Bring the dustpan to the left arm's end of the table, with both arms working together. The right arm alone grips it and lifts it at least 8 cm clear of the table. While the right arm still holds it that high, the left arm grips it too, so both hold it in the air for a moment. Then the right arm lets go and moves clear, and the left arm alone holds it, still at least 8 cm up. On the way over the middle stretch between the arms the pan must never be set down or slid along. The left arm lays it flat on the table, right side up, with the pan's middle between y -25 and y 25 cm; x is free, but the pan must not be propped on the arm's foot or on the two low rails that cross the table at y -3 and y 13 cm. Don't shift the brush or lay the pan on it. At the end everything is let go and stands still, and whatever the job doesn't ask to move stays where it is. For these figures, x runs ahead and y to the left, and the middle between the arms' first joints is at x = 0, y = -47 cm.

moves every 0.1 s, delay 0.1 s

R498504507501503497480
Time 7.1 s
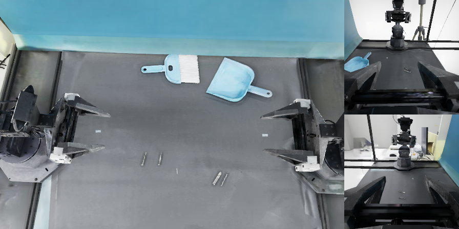C570 R549645289400500504504498600068 L461649292600505494494494400067

R496510514502505494480
R494516525503509490489
R493518534504513488500
R495510527503510491500
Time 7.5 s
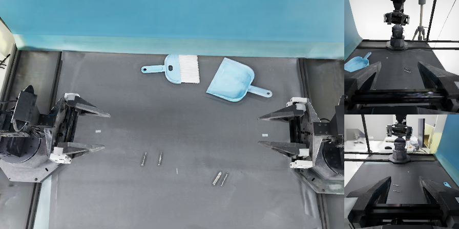C570 R548651294401509510509495599049 L461649292600505494494494400067

R497509527503510491500
R497511531503511489500
R497508528502510492500
R500510530501510491500
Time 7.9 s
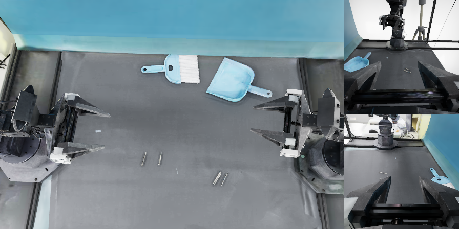C570 R547658303405523522520489597049 L461649292600505494494494400067

R501512532501510489500
R501510529501509490500
R503510529501508490500
R505512532501509488500
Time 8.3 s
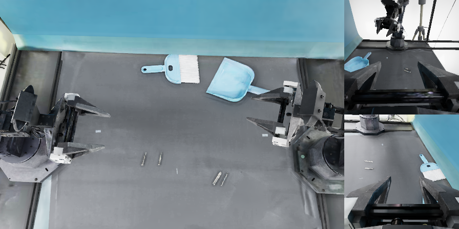C570 R548665312412536531528485595049 L461649292600505494494494400067

R505511528500508490500
R508511529498508490500
R510513531497508489500
R509511528497508491500
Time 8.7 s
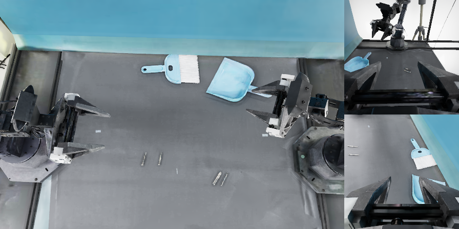C570 R550671319421548537532480593049 L461649292600505494494494400067

R511512528495509491500
R513514528496508489500
R513513526496507490500
R515513526495507490500
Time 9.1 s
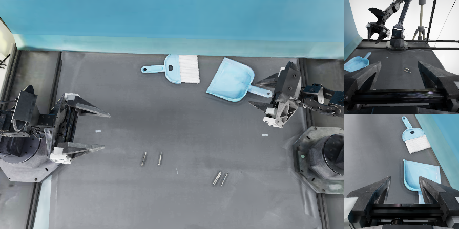C570 R555680329435564541537480591049 L461649292600505494494494400067

R517515527494507489500
R516513524494507491500
R517514523493506492500
R519517523491506491500
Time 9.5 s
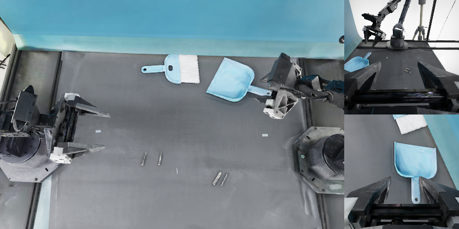C570 R561687335446575539540482590049 L461649292600505494494494400067

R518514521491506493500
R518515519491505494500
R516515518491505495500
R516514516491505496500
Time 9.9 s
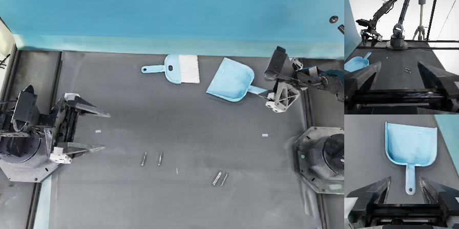C570 R568696341458586530542489590049 L461649292600505494494494400067

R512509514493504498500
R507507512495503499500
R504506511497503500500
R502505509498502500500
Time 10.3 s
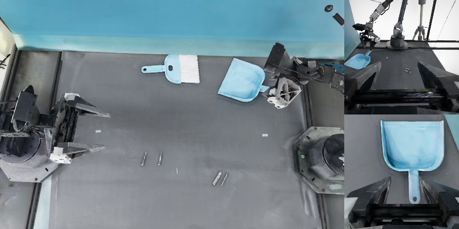C570 R573702344463590523545496589049 L461649292600505494494494400067

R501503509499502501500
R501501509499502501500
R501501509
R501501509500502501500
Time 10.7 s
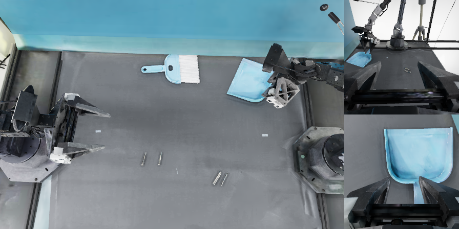C570 R573706345465592519545499589049 L461649292600505494494494400067

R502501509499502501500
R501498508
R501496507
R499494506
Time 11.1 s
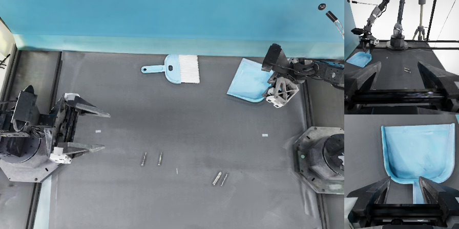C570 R574708345465592517546501589049 L461649292600505494494494400067

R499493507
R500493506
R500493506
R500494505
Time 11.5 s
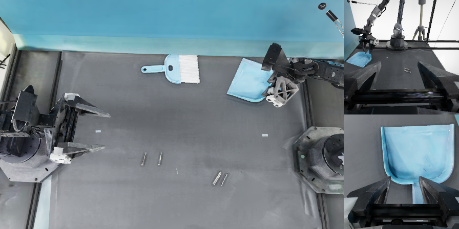C570 R574708346465592518546501589049 L461649292600505494494494400067

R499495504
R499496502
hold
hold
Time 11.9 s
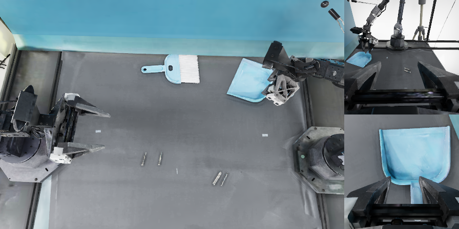C570 R574706347464592519547500588049 L461649292600505494494494400067

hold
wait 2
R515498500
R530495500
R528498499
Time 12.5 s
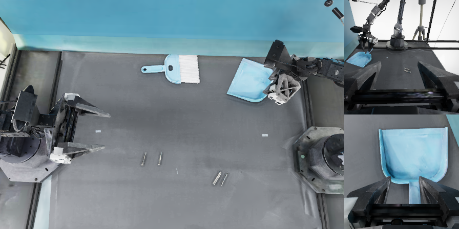C570 R576705348464591520546499589049 L461649292600505494494494400067

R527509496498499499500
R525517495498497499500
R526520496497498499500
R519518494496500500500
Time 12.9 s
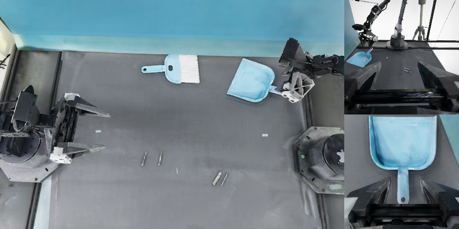C570 R586705349464591521544497590049 L461649292600505494494494400067

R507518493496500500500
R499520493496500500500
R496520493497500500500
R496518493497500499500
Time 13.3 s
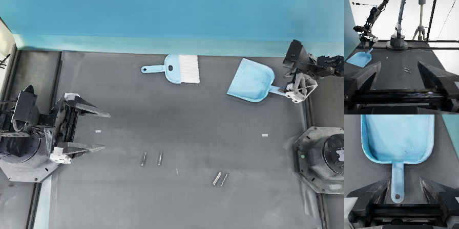C570 R588709350463591521544497590049 L461649292600505494494494400067

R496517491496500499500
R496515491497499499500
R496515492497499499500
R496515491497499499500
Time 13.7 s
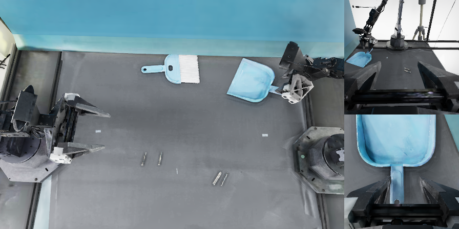C570 R587712351464591521545497589049 L461649292600505494494494400067

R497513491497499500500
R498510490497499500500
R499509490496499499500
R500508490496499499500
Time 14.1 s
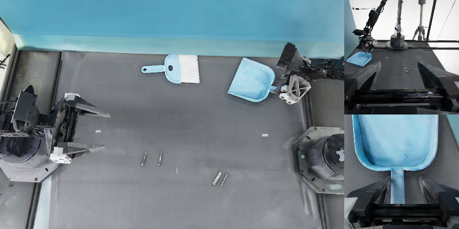C570 R586714352463591521545497589049 L461649292600505494494494400067

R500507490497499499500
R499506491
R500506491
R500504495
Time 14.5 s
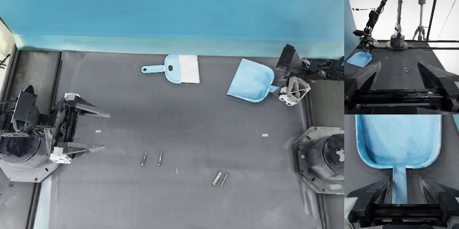C570 R586715350464591519544499590049 L461649292600505494494494400067

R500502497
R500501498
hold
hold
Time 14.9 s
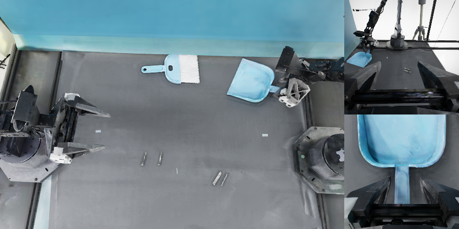C570 R586716349464591518544499590049 L461649292600505494494494400067

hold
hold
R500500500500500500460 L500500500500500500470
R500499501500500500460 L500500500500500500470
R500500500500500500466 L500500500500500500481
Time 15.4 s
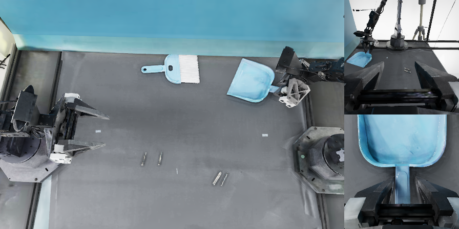C570 R586716349464591518544500590029 L461649292600505494494494400049

R500500500500500500477
R500499501500500500477
R500500500500500500477
hold
R500490501 L505501506501498503500
R499481500 L509503512502495506500
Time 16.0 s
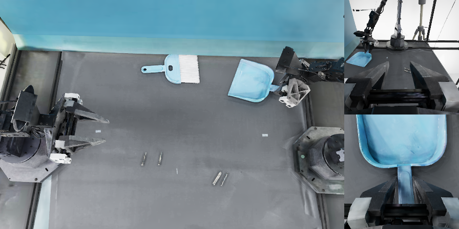C570 R586716349464592518544500590024 L462649292600506494494494400038

R495468501 L514503521503492509500
R490459504 L517502525504491511500
R489461505503498500490 L515500524503492510500
R482462504503496500490 L514501524502493510500
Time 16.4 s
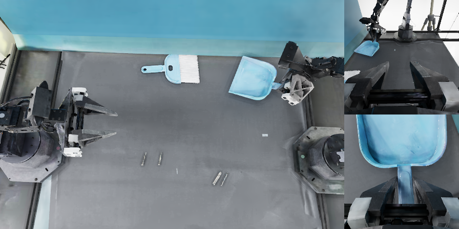C570 R585707347464592516545502589024 L467652298598518503503499400038

R477463503503495501490 L514501524502493511500
R472461503503493501490 L515501526502493511500
R479471504503495501490 L510498518502496507500
R476476502503493501490 L510500519502497508500
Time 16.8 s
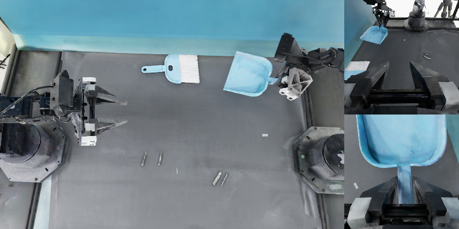C570 R578697347464592514540502592024 L472655306594532511511502401038

R469477502503490501490 L511501523501496510500
R460474500503487501490 L513503528500495511500
R471481502502491501490 L508500520499496507500
R470485501501492501490 L509500520499498507500
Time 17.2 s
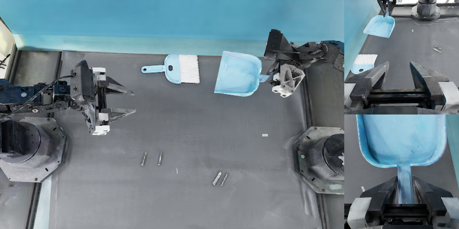C570 R569691345462592511529501596024 L476658313588544516515506401038

R465486502501491501490 L511501524498499509500
R457485499502488502490 L512503530497497511500
R468487500502491502490 L508500521497497507500
R468488501502492502490 L508501522497499507500
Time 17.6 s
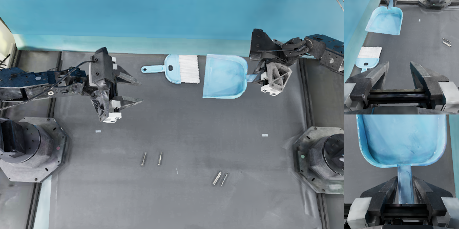C570 R558688344461592506518501598024 L480661322581556517516507402038

R463489501502492502490 L510503527496501509500
R455488498502490502490 L510505536495501510500
R467490499501493502490 L507501525496500506500
R467490500501494502490 L507500524495501505500
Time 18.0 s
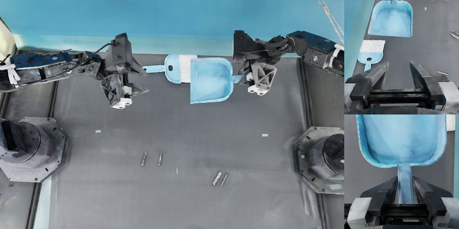C570 R549687344461592503509501600024 L483665330574566514514505401038

R462490501502495502490 L509501528494504505500
R455490498502494502490 L509504536492504506500
R466490498502495502490 L506499527494502503500
R467490499502496502490 L506499525494504500500
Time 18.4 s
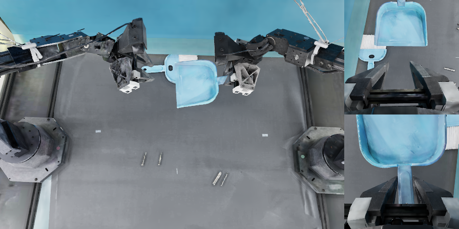C570 R536687342461592499501501600024 L486670341566575506511498401038

R465490501502497502490 L507500526494506499500
R463490500502497503490 L506500530493505499500
R466489498502497503490 L504498527494504499500
R477489500502498503490 L504493515497503498500
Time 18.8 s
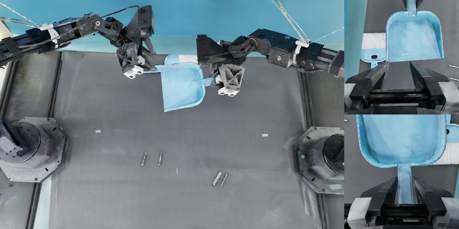C570 R527687341462592498497501600024 L488674349564577496505491401038

R481490501502499503490 L505494510498502497500
R481489502502500503490 L506493508499502496500
R480489502501500503490 L506494508499502496500
R482489501502499503490 L505493509499501496500
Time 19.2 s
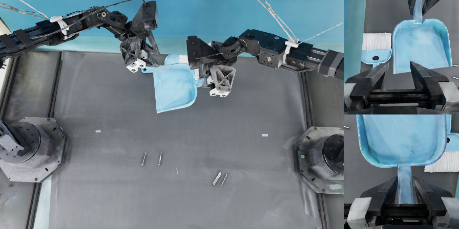C570 R521687341462592497496501600024 L489677354563577490501486401038

R484489501502500503490 L505491508499501496500
R485488502502500503490 L505490507500502496500
R485488502502500503490 L504491506500502496500
R485489502501500503490 L504491506500501497500
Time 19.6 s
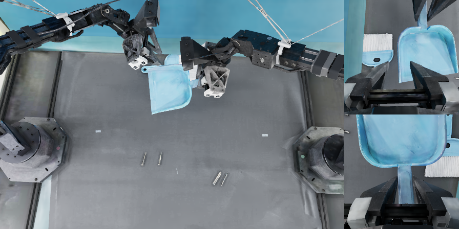C570 R517687340462593497495501600024 L490679357563576487500484401038

R487488502502500503490 L504490505500501497500
R490488502502500503490 L503487503501501497500
R493488502502500504490 L501486502501500497500
R493488502502500504490 L501485500501500496500
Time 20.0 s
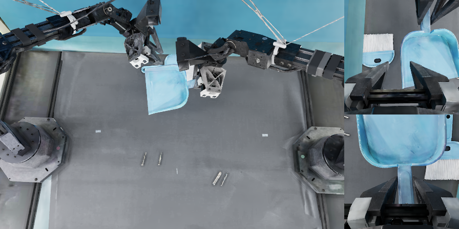C570 R515687340463593497495501600024 L491680358563576486499482402038

R494488502501500503490 L501486501502500497500
R494488502501500503490 L501486502502500497500
R495490502501500503490 L501486500502500497500
R497492501 L501488500
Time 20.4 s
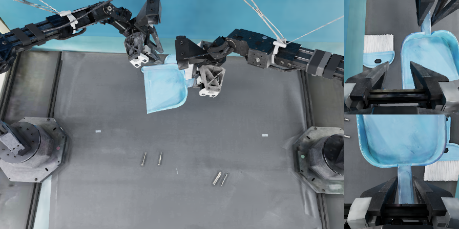C570 R514686341461592497495501600024 L491679358564576486499483402038

R499495501 L500491500
R499494501 L500495500
R499495501 L500497500
R500496501
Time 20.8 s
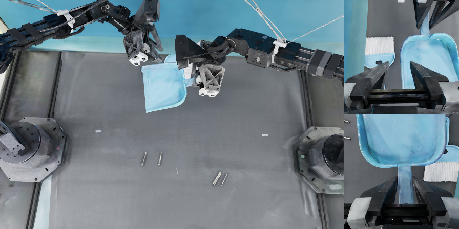C570 R514685341460592498496501600024 L491677359565575487498484401038

R500497500
hold
hold
hold
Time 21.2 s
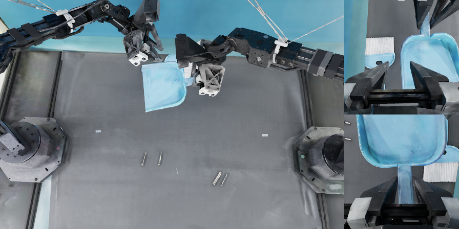C570 R513684341460592498496500600024 L491677359565574487498484401038

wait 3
L503508498499498500500
L505514497498496500500
L506519496497496500500
L504518494497498501500
L503519494497499502500
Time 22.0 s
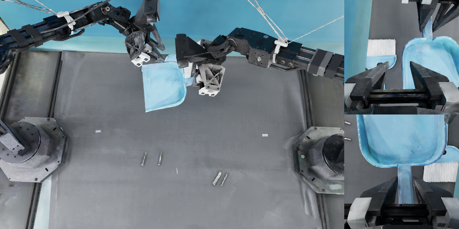C570 R513684341460592498496500600024 L493677359568573490502484401038

L504520494497499502500
L505521494497499503500
L504521494497500503500
L504521494497500503500
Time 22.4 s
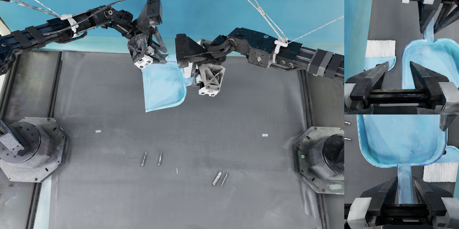C570 R513684341460592498496500600024 L494679358568573490503484401038

L504520495498499502500
L503519495498499502500
L502517495498500502500
L500515496498501503500
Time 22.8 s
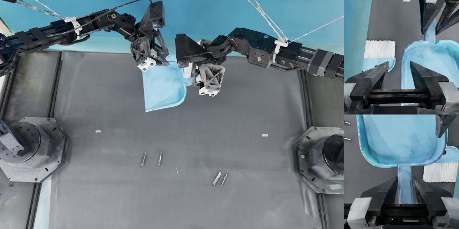C570 R513684341460592498496500600024 L496681358568573491504483401038

L499514496498501503500
L499513497498501502500
L499513496498501502500
L499510496
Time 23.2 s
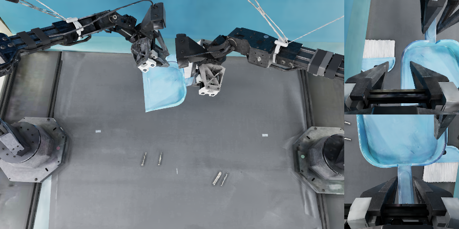C570 R513684341460592498496500600024 L496683358567573490504483402038

L499506497
L500503499
L500503499
hold
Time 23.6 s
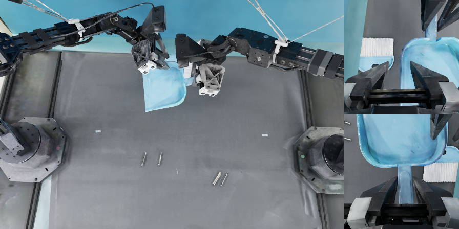C570 R513684341460592498496500600024 L496685357567574489504482402038

hold
hold
hold
L500500500500500500462
L500500500500500500462
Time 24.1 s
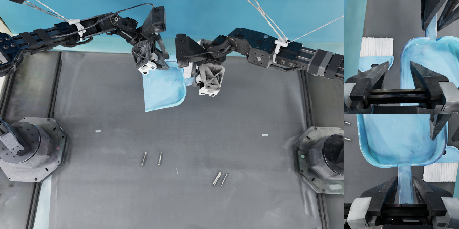C570 R513684341460592498496500600024 L496685357566574489504482402031

L500500500500499500476
hold
hold
hold
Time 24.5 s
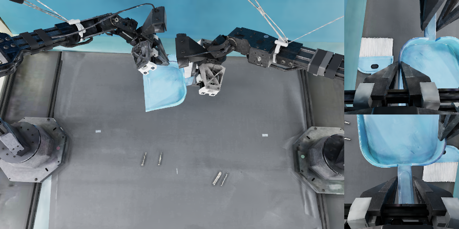C570 R514684341460592498496500600024 L496685357567574489504482402002

hold
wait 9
R500500500500500500524
R500500500500500500524
R500501500500500500520
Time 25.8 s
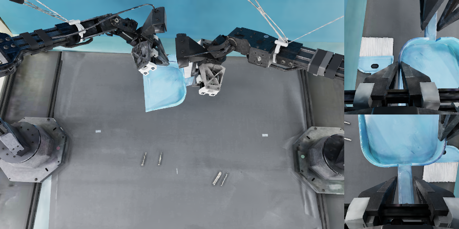C570 R514684341460591498496500600027 L496685357566574489504482402002

R501501502 L501498500
R502501503 L501498499
R502501502 L501498500
R502501501
R507490502 L501498500
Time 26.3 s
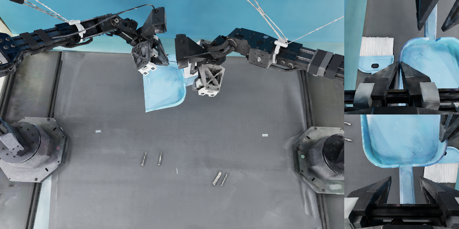C570 R513684340459591498495500600047 L496686357566574489504482402002

R511480502
R516469502 L501498501
R517463505
R516466505
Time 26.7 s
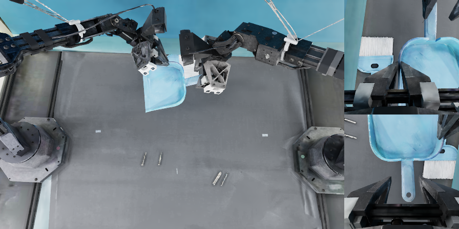C570 R517677340460591498494500600047 L496686357566574489504482402002

R516467505 L492498501
R517465505 L484499500
R516468505 L480500500
R514473505 L470501501
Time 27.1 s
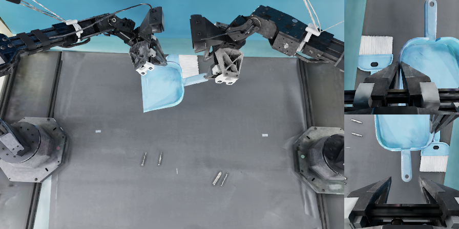C570 R522665340459591498494500600047 L493685357567574489504481402002

R512477504 L462502500
R510481504 L461502500
R506489504 L459504500
R503496504 L458505498
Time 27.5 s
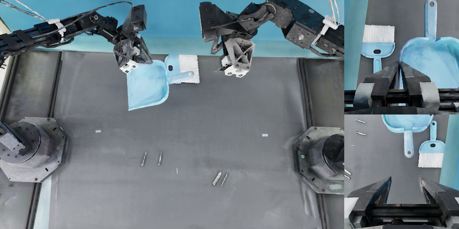C570 R526657340459591498494499600047 L482684358567574489504482402002

R501499504 L458505499500501501498
R501501504 L457507498
R501501504 L457509498
R501501504 L458509498
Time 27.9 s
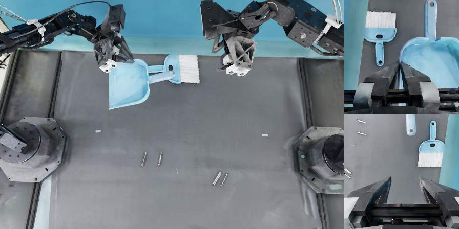C570 R526656341459591498494499600047 L467685359567574490503483401002

R500500503 L459512497
R500502501 L459515497499501501498
R500502501 L461517496
R500503501 L463523497
